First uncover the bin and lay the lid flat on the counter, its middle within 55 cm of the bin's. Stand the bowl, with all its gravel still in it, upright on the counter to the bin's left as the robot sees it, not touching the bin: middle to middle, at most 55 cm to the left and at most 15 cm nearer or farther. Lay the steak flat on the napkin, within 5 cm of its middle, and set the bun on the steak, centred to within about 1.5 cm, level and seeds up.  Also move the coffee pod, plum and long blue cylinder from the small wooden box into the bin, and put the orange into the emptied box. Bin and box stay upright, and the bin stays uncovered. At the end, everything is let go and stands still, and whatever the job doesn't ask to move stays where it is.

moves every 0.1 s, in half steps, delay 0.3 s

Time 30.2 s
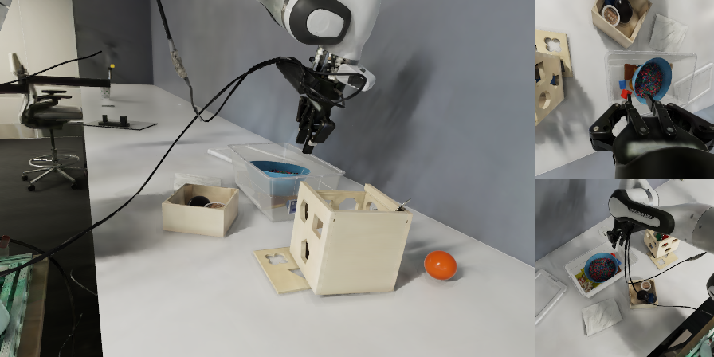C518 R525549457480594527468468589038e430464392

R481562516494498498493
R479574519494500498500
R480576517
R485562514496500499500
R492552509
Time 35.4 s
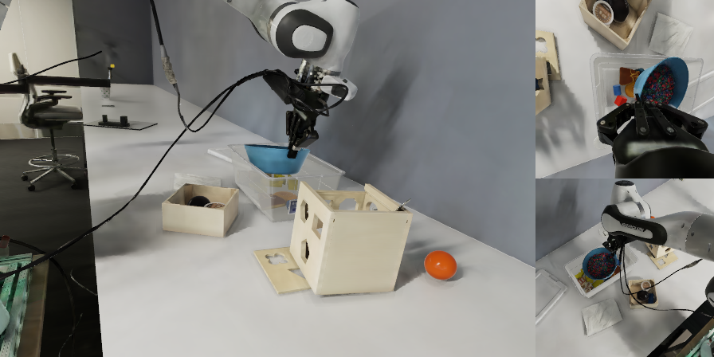C518 R518553464480595523465471589004e428463395

R427468569501510498495
R424480569503510497495
R445482548504510495495
R447482549505510494495
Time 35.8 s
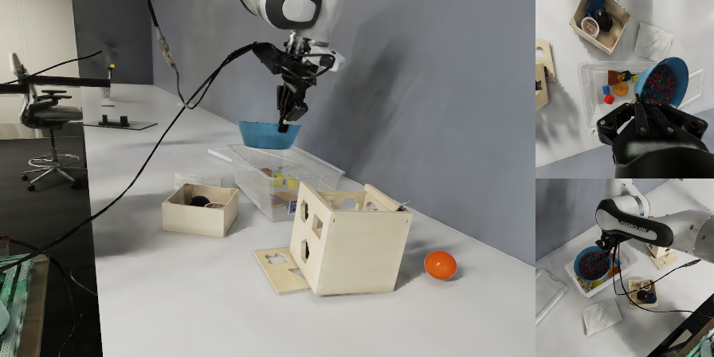C518 R512542470481595524465471589004e423460394

R445480551505512494495
R436478561505512494495
R447478549507512495495
R443478554507512495495
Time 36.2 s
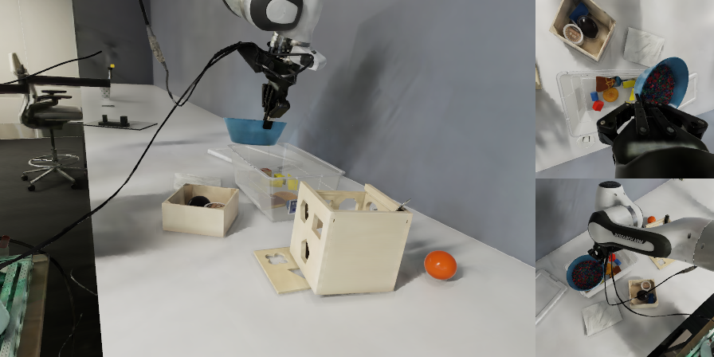C518 R502542480480595524466470589004e419458396

R442478555507512495495
R435478563508512494495
R448476550507512495495
R446476554508512494495
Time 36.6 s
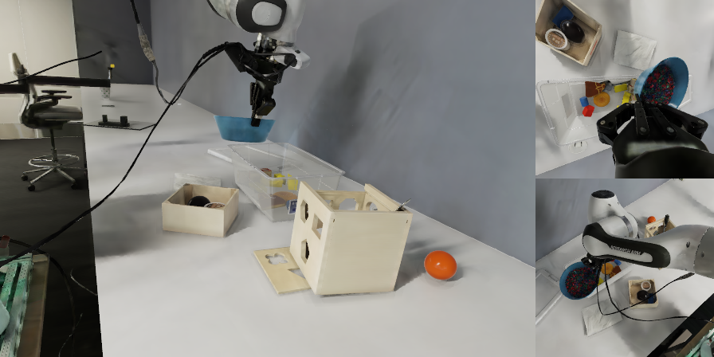C518 R494542488481595525467470590004e416457396

R443476557508512494495
R437476564510512495495
R450478549508510497495
R447478552508510497495
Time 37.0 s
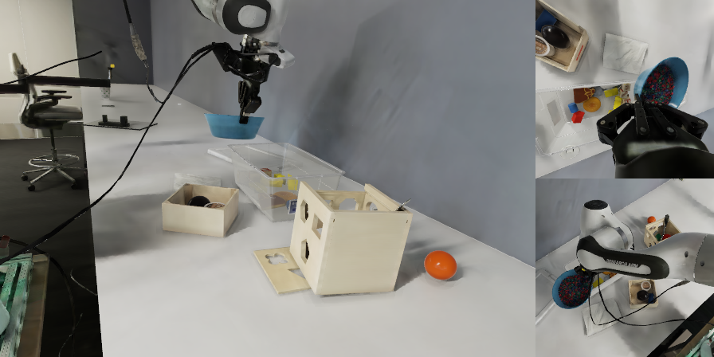C518 R487542497483595527468469590004e413456397

R446476556508512497495
R438476565510514495495
R450476552508512494495
R446482554508512494495
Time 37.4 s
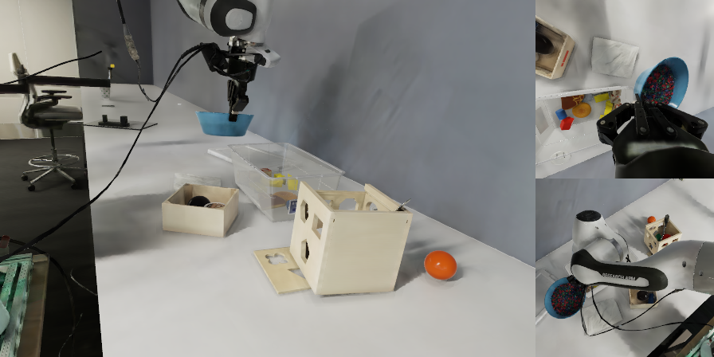C518 R479542504483595528468468589004e411456398

R446488554508512494495
R442492561508512494495
R439508564508510494495
R441522565508510494495
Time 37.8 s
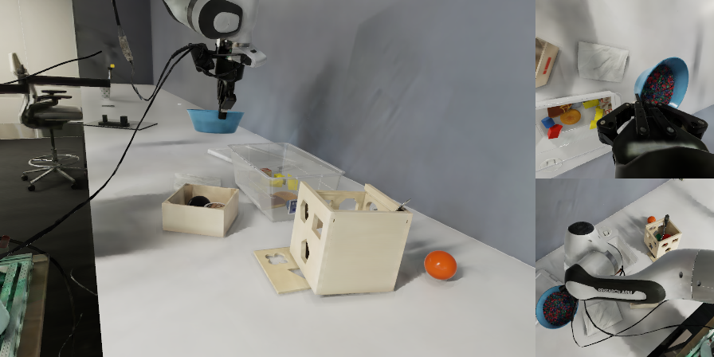C518 R470543513484594530470466589004e409456400

R446536565507510495495
R462556557505510494495
R474568549505510494495
R482574542505510494495
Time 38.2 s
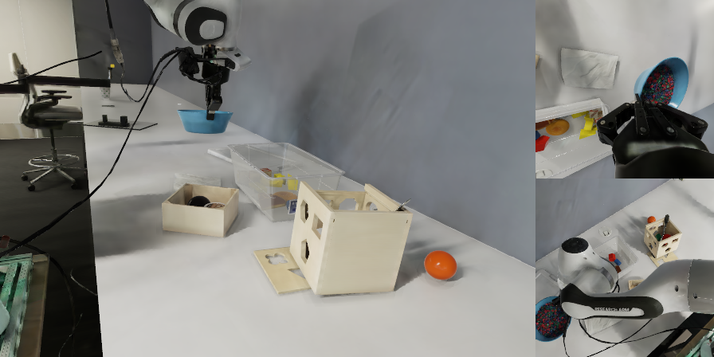C518 R461546521485593532471465589004e408456402

R490580533505510494495
R496576526507510495495
R499566520507508495495
R501550517505508497495
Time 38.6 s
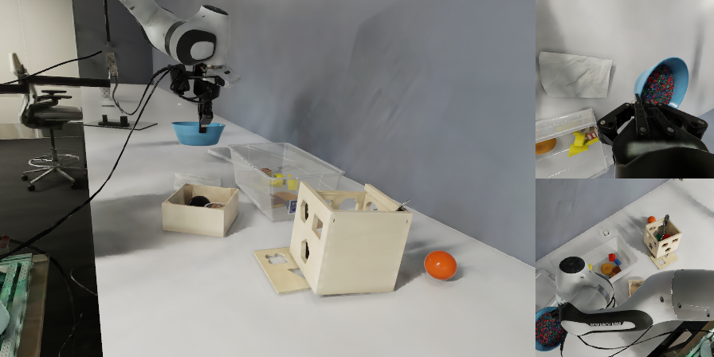C518 R455558527486593533472465589004e408459407

R501536517507506498495
R501522517508506497495
R500514518508504497495
R498508517508504497495
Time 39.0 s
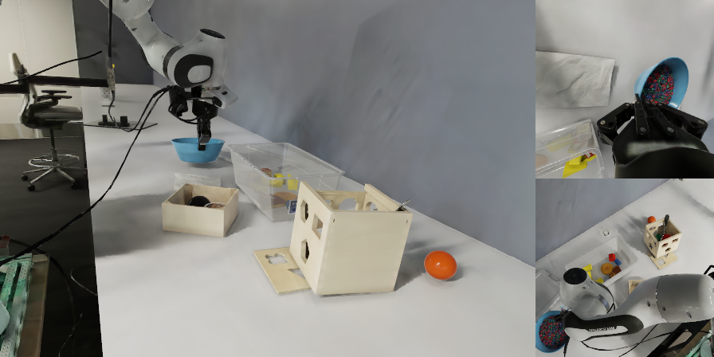C518 R454571527487594532473466590004e411462411

R497508516507504498495
R497512513507504498496
R498518511507502498496
R496522510507502498496
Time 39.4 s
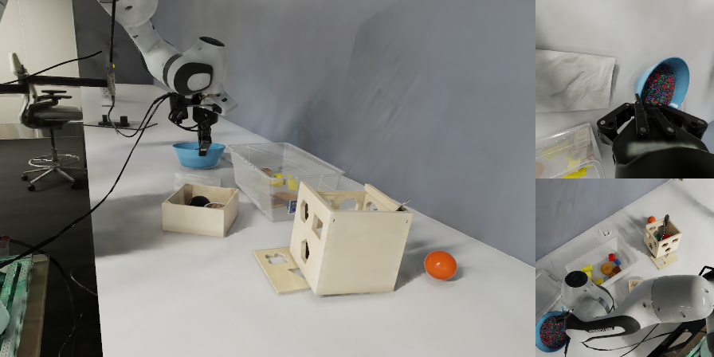C518 R455575528488594533474465590004e412464413

R496522510506502500496
R495518509
R495514509
R495512509
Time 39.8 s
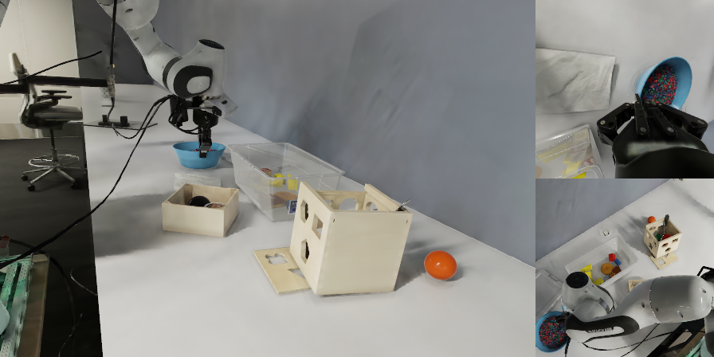C518 R455577529489593534474465590004e412464413

R495512509
R495512509
R495512509
R495510506
R496508502
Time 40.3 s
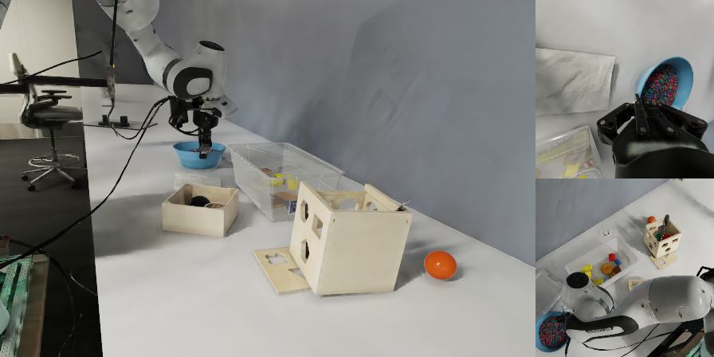C518 R455577529489593534474464590004e412465414

R497508497
R497508497
R497506497
R497506497500500500540
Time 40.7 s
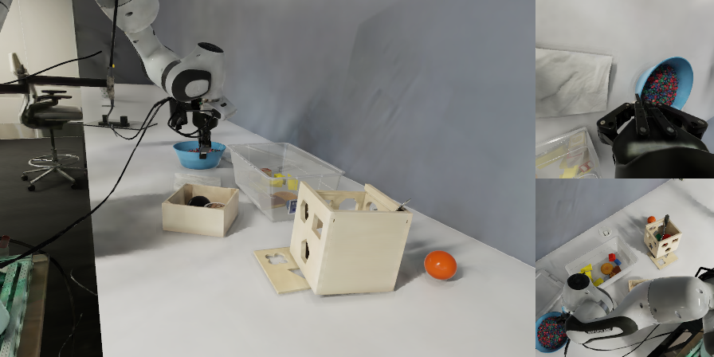C518 R455578530489593536475463589004e412465414

R498506496500500500540
R498506496500500500540
R500500497500500500540
R505476491501500498540
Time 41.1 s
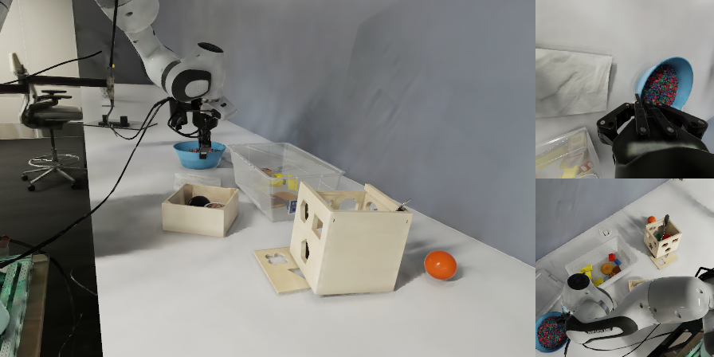C518 R455578530489593536475463589009e412465414

R507454485501500498540
R509418471498500499540
R512386455497500500540
R518368431489498504532
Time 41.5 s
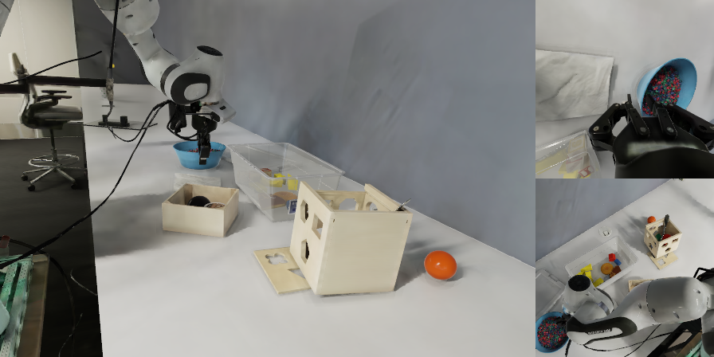C518 R454579530489593536475463589043e412465414

R528360410482498506523
R544394400479498503515
R558430399479498503507
R565462403480500501500
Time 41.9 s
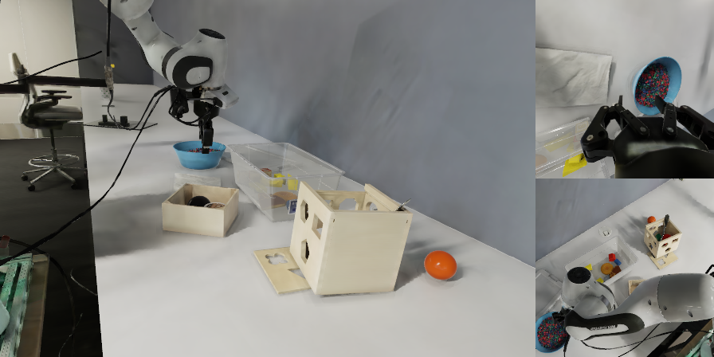C518 R456567527488593536474462589076e410461409

R569486409480498501500
R572494411480496501500
R570492413480496501500
R572490414480496501500
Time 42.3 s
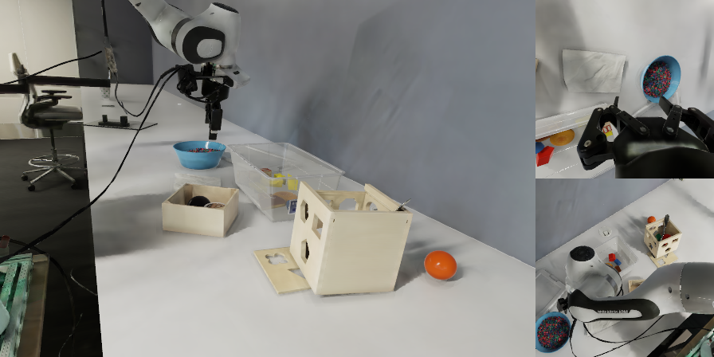C518 R464556515486594530475468591087e408456402

R576490415482496503500
R575490417482496503500
R578492416482496503500
R579494418480496501500
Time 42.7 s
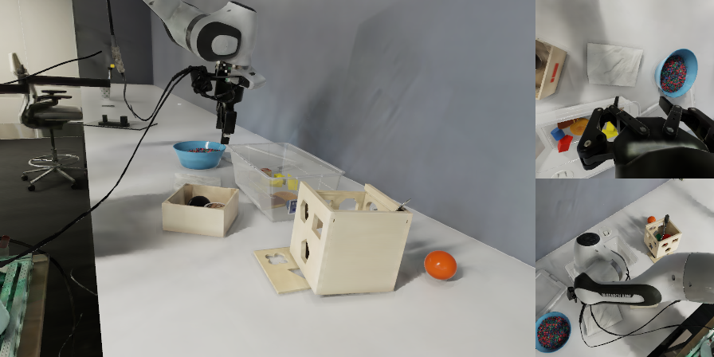C518 R473557503485596524474473593087e411456400

R579496421480496501500
R579496421480496501500
R579496421480496501500
R581496419480496501500
